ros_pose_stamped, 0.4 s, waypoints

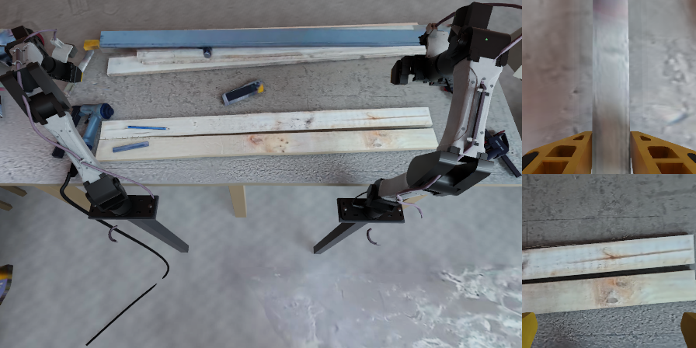R 282 -451 312, 48 -1 -88, -2 -100 0, 94. L 497 666 41, 43 -5 -90, -18 -98 -3, 22. Camera -266 -26 924, 39 -2 -92, 1 -100 2
right_pose: {position: {x: 0.2820, y: -0.4507, z: 0.3115}, orientation: {x: 0.969, y: -0.007, z: 0.247, w: 0.003}}
right_gripper: {position: 0.0939}
left_pose: {position: {x: 0.4970, y: 0.6656, z: 0.0412}, orientation: {x: 0.971, y: -0.092, z: 0.221, w: 0.007}}
left_gripper: {position: 0.0224}

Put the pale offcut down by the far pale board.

right_pose: {position: {x: 0.2821, y: -0.4506, z: 0.3117}, orientation: {x: 0.969, y: -0.007, z: 0.247, w: 0.003}}
right_gripper: {position: 0.0940}
left_pose: {position: {x: 0.4026, y: 0.6696, z: 0.1379}, orientation: {x: 0.967, y: -0.043, z: 0.249, w: -0.023}}
left_gripper: {position: 0.0000}
